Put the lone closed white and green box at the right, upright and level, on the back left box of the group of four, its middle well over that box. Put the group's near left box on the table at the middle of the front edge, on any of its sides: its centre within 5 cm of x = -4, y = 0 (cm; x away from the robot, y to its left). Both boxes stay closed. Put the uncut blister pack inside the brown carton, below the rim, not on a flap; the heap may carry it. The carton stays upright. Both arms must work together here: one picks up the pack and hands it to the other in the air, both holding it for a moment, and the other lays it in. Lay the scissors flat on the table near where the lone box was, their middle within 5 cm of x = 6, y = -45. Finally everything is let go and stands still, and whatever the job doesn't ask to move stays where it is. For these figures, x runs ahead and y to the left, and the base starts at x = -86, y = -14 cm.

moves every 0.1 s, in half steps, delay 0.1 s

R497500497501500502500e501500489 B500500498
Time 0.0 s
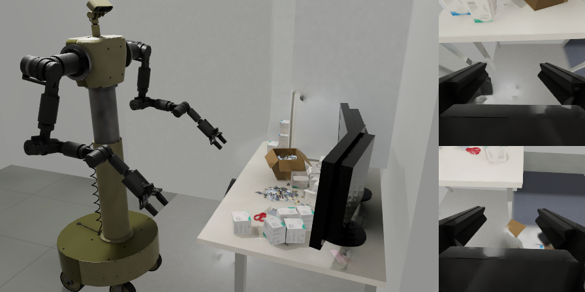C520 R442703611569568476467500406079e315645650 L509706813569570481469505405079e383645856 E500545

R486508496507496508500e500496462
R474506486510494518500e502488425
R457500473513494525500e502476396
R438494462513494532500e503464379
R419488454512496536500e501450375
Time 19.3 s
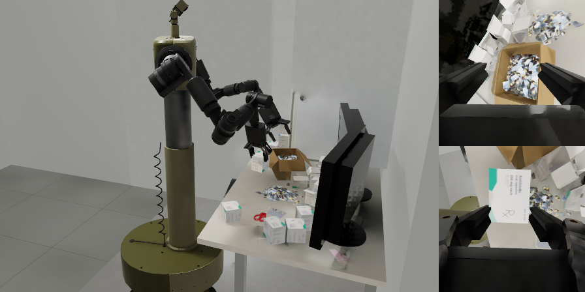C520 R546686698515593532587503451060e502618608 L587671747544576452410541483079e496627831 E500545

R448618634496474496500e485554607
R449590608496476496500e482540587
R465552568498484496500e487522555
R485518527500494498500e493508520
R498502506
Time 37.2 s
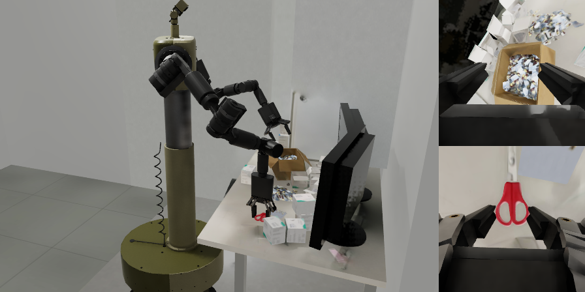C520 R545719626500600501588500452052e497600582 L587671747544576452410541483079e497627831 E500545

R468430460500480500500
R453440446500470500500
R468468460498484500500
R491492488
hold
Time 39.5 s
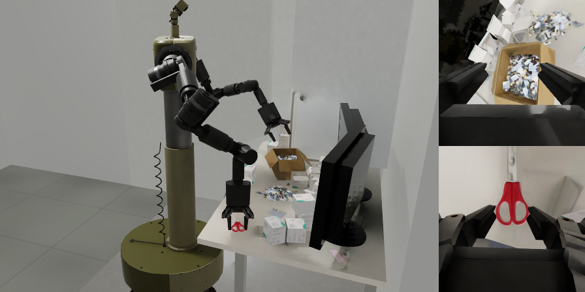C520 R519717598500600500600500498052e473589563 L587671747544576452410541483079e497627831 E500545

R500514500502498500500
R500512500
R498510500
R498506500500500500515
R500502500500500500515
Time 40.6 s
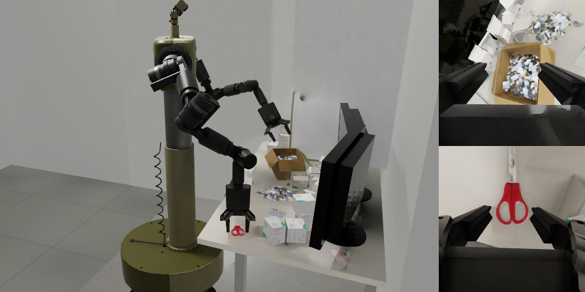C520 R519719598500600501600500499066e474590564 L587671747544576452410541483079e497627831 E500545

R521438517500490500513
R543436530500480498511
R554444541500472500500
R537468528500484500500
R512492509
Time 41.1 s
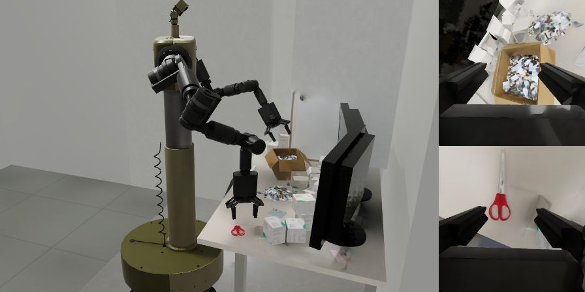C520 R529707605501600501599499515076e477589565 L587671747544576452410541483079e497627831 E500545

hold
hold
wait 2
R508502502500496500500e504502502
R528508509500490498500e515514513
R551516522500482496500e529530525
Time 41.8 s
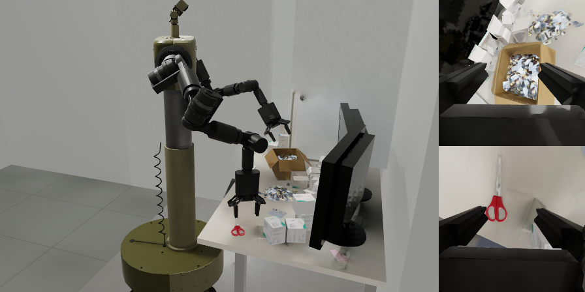C520 R530708605500600501598500518076e481592568 L587671747544576452410541483079e496627831 E500545

R570522533500472496500e544540538
R584522546500466498500e558546553
R591522558500462498500e567546565
R591518568500458500500e571540573
R587512574500456500500e572532581
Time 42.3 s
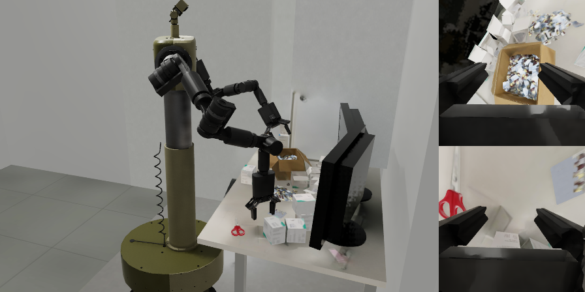C520 R554714619503600501585497553076e496602582 L587671747544576452410541483079e497627831 E500545

R577508578500458500500e566524581
R563502575500460502500e560516579
R549498566500466502500e551508570
R536496552500474502500e538502554
R521496531500484502500e522500535
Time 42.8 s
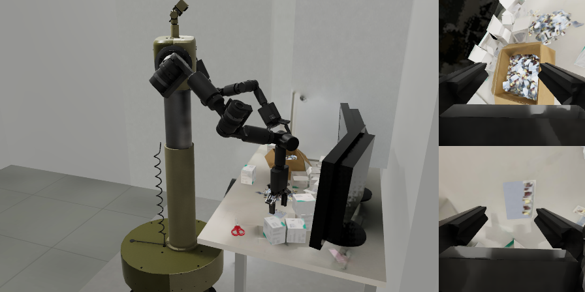C520 R567715635501600501564499577076e508606598 L587671747544576452410541483079e497627831 E500545

R507498512e509500512
hold
hold
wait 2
R502508496500498500500
R504518492500496500500
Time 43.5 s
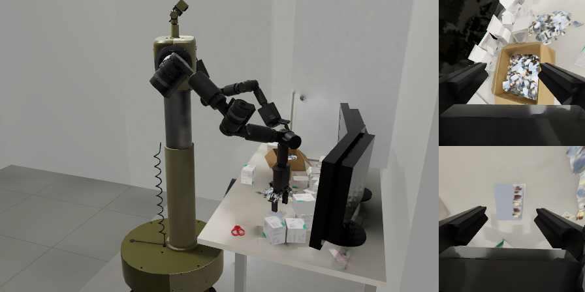C520 R568715635500600501562499578076e510606601 L587671747544576452410541483079e497627831 E500545

R504522492500496500500
R504522494500496500500
R504520496
R502516500
R500508500500500500495
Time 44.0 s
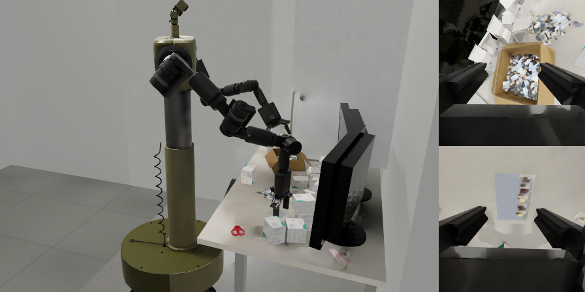C520 R569721633500600500560499580076e510608603 L587671747544576452410541483079e497627831 E500545

R500502500500500500495
R500500500500500500495
R500500502500500500490
R500500500500500500490
R500500500500500500490
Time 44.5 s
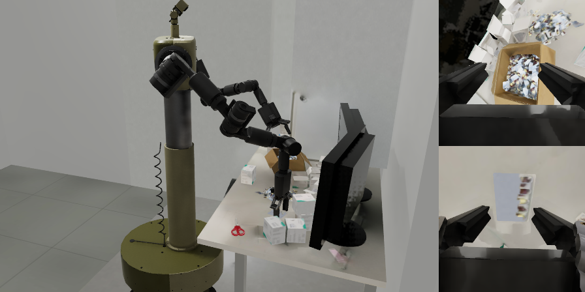C520 R569721634500600500560500580062e510608604 L587671747544576452410541483079e497627831 E500545

R500500500500500500490
R500498500500500500490
R500498500500500500490
R500500500500500500490
R500500500500500500495
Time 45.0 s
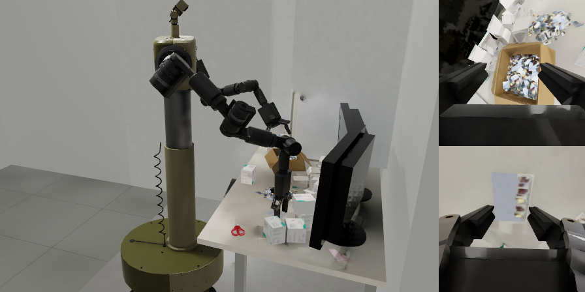C520 R569721634500600500560499580057e511607603 L587671747544576452410541483079e497627831 E500545

R500500500500500500495
R500462502500500500495
R502424506502502500505
R512420535512510499500
R517430563522516499500
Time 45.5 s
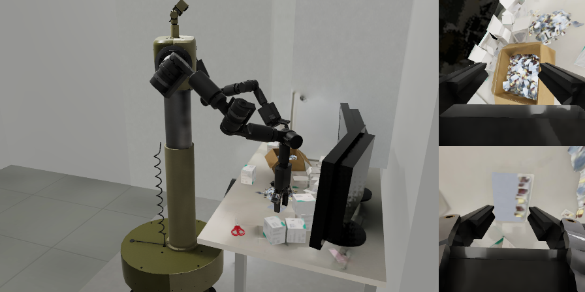C520 R570710637500600504563497578057e511605600 L587671747544576452410541483079e497627831 E500545

R518436579526518499500
R520440585526520499500
R520442585528522499500
R522440585528522499500
R522440583528520499500
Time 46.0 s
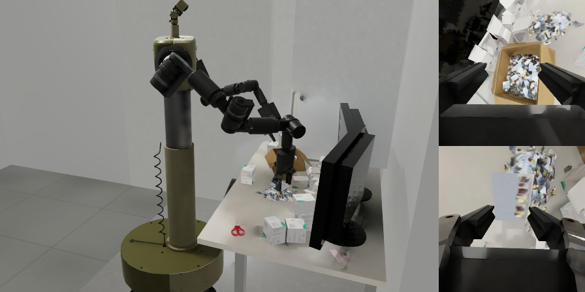C520 R575694659504596528576479561057e511603599 L587671747544576452410541483079e497627831 E500545

R522440585528520499500
R520442583528520499500
R520444583526520499500
R510470547514512499500
R501492512
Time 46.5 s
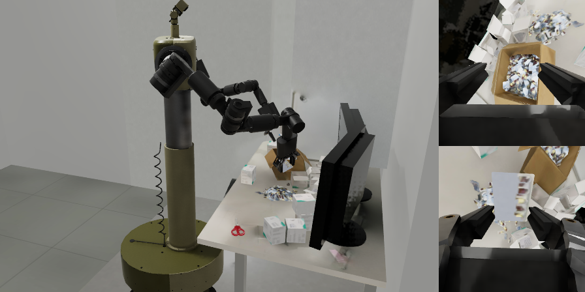C520 R580680679512587548584466541057e511604600 L587671747544576452410541483079e497627831 E500545

hold
hold
hold
R509500516502502500500e505502512
R529502557508506498500e514512541
R551504609516510497500e522522575
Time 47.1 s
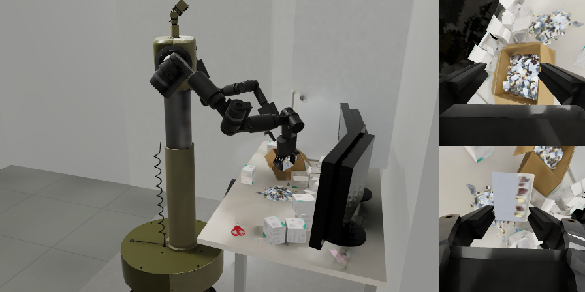C520 R582681683513586549585465539057e512606606 L587671747544576452410541483079e497627831 E500545

R559504651522514497500e527524603
R552504677522516499500e527522621
R536504682520514501500e518516629
R518502669518512501500e511510619
R504500636514510503500e502504594
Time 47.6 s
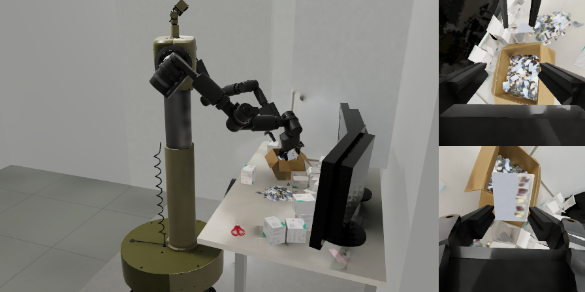C520 R594683725521576562589459519057e517611630 L587671747544576452410541483079e497627831 E500545

R498500584508504502500e499500558
R496500534e499500522
R500498508
hold
hold
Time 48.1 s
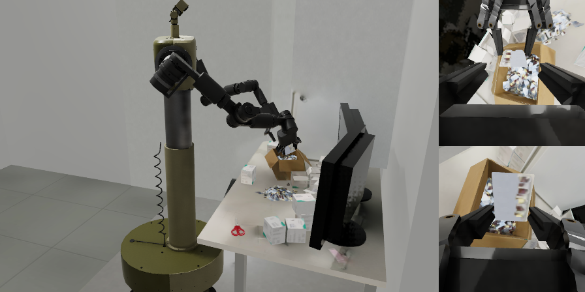C520 R593683736521574564590460517057e517611641 L587671747544576452410541483079e497627831 E500545

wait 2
R494488508
R487476515
R487472519
R485474519
R487476517
R489480516500500498500
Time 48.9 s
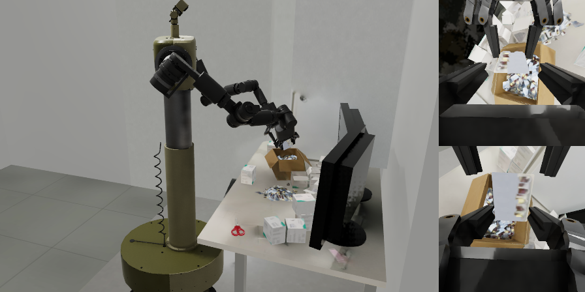C520 R591676741522573564590460516057e518611640 L587671747544576452410541483079e497627831 E500545

R496488508
hold
hold
hold
L500500500500500500495
L500500500500500500495
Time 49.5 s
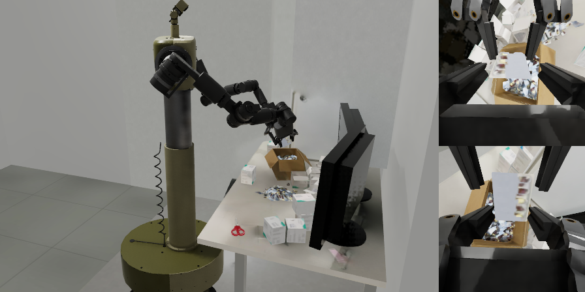C520 R590674742522573565590459516057e518610640 L587671747544576452410541483076e497627831 E500545

L500498500500500500495
L500498500500500500490
L500500500500500500490
L500500500500500500490
L500500500500500500490
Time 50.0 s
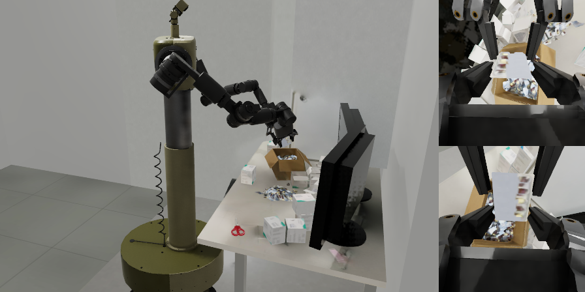C520 R590674742522573565590459516057e518610640 L587671747544576452410541483061e497627831 E500545

L500500500500500500490
L500500500500500500490
L500498500500500500490
L498498500500500500495
L500500500500500500495
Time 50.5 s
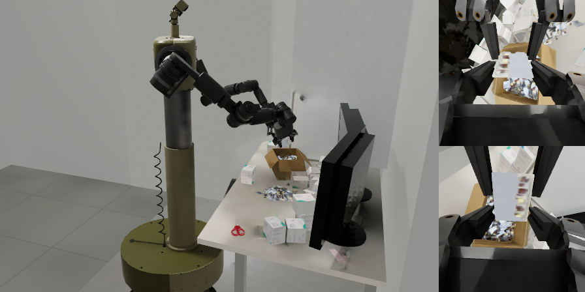C520 R590674742522573564590459516057e518610640 L587671747544576452411541483057e496627831 E500545

L500502500500500500495
L500500500500500500505
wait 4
R500500500500500500522
R500500500500500500522
R500500500500500500518
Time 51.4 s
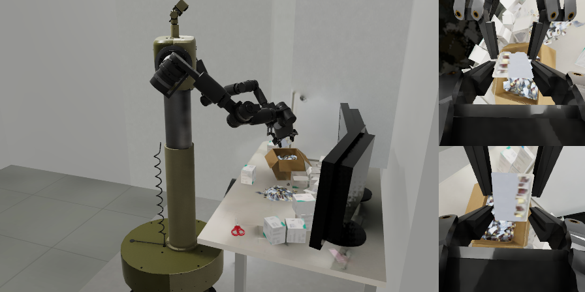C520 R590674742522573564590459516074e518610639 L587671747544576452411541483057e496627831 E500545

R500500500500500500506
hold
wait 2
R489476477
R480452457
R467448440
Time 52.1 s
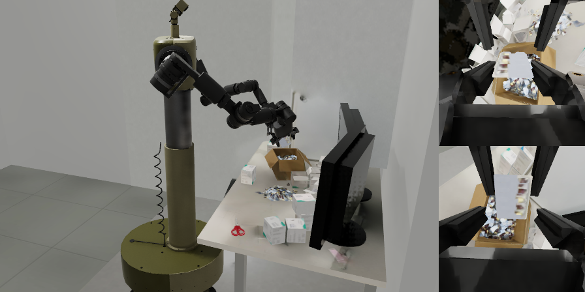C520 R588669738522573565590459516077e517610633 L587671748544576452411541483057e496627831 E500545

R451450435
R447452431
R447454433
R470474460
R493496488
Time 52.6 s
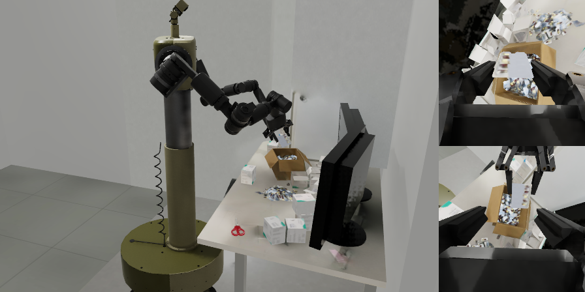C520 R576658723522573564590459516077e515610615 L587671747544576452411541483057e496627831 E500545

hold
hold
hold
L502504498496496504500
L506510498494492508500
L510518498492488510500
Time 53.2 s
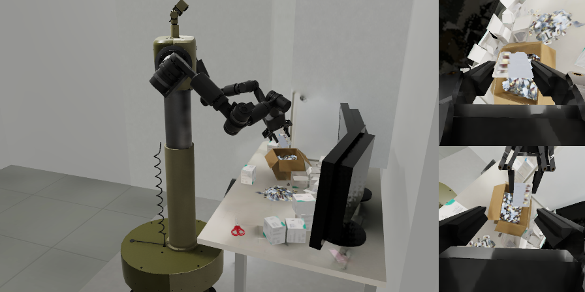C520 R576658723522573564590459516077e514609613 L588673747543576451410537478057e497627831 E500545

L512522499491484512500
L512522499491484514500e512490501
L512522497489484514500e516488507
L516520499489484512500
L514522499489484514500
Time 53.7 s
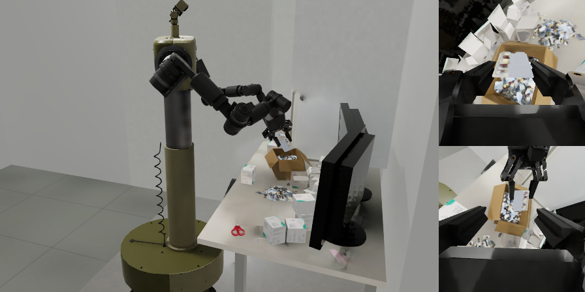C520 R576658723522573564590459516077e514609613 L590679747542577451410525463057e498625829 E500545

L514522501489484514500
L514520497489484514500
L512522497489484514500e516486501
L512520497489484514500e518484507
L512522501491488512500
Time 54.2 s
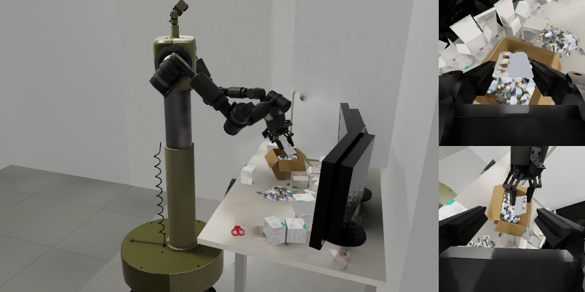C520 R576658723522573564590459516077e514609613 L594685746539577449415509448057e500624827 E500545

L512524499494488510500
L510524498494490508500
L506524498496494506500e510492504
L504526500e510492508
L504524500498498500500
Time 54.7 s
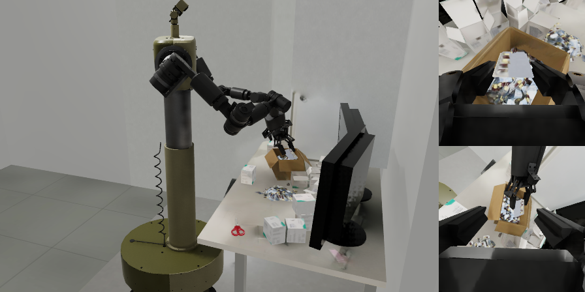C520 R576658723522573564590459516077e514609613 L596692745538577448419501442057e502622826 E500545

L502524500
L500522498
L498514500500500500514e508494506
L500504500500500500512e508494508
L502500500500500500509
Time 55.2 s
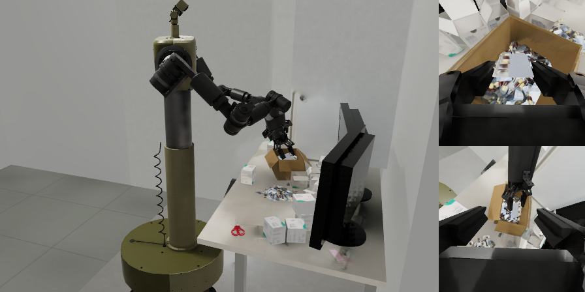C520 R576658723522573564590459516077e514609613 L596696745538576448419500441066e502621827 E500545

hold
hold
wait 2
L494468506
L489440514
L487426521502500500510
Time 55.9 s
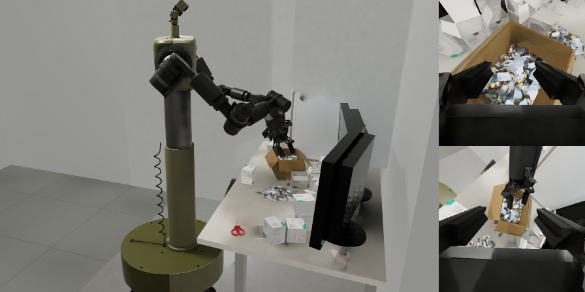C520 R576658723522573564590459516077e514609613 L595689746538576448419500441067e502621830 E500545

L485422523502500500510
L485420523500500500509
L483422525e508490540
L491456516e507490526
L498490506
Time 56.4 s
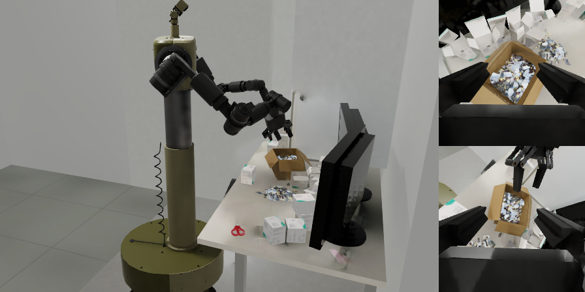C520 R576658723522573564590459516077e514609613 L592671752539576448420500441076e503621837 E500545

hold
hold
hold
hold
hold
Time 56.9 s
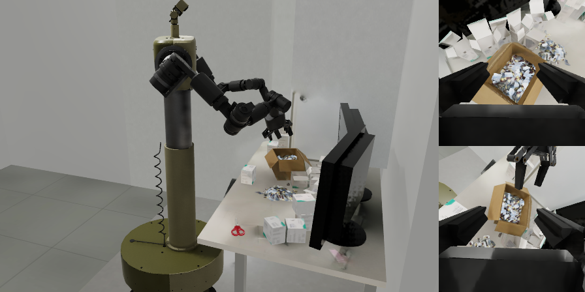C520 R576658723522573564590459516077e514609613 L592671752539576448420500441076e503620838 E500545

hold
hold
hold
hold
hold
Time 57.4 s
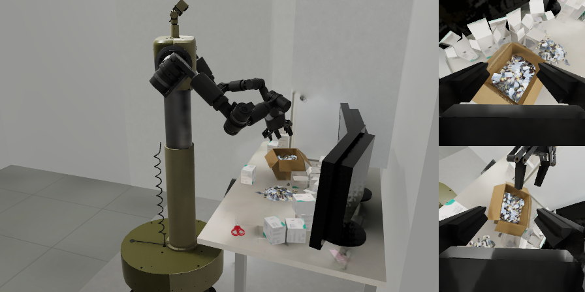C520 R576658723522573564590459516077e514609613 L592671752539576448420500441076e503620838 E500545

hold
hold
hold
hold
hold
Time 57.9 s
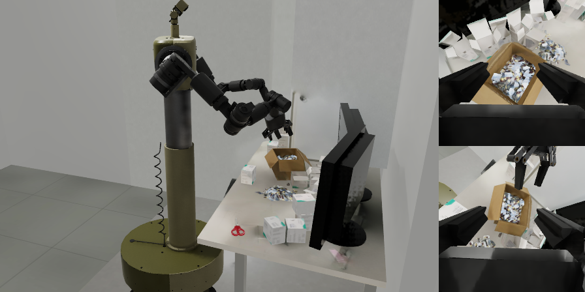C520 R576658723522573564590459516077e514609613 L592671752539576448420500441076e503620838 E500545

done
